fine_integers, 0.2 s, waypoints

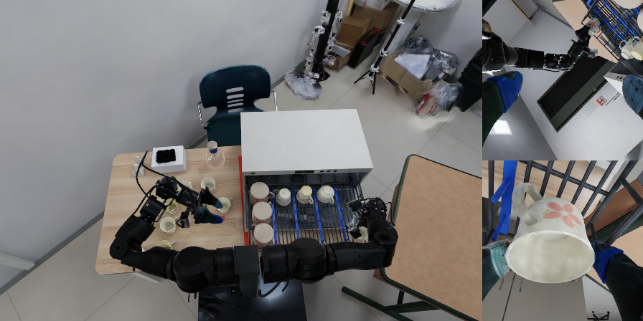R 143 -460 132, -17 -7 -98, 32 -95 1, 66. L 187 80 364, -34 -84 -43, 75 3 -66, 90. Camera -129 16 1263, 50 -2 -87, -7 -100 -2
14306,-46041,13213,30507,4995,-2765,6611,18696,7990,36375,13496,20997,-15577,9040

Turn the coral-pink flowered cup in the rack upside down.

14706,-45655,17763,30556,5073,-2865,2497,22409,4538,40308,15374,20160,-13314,9140
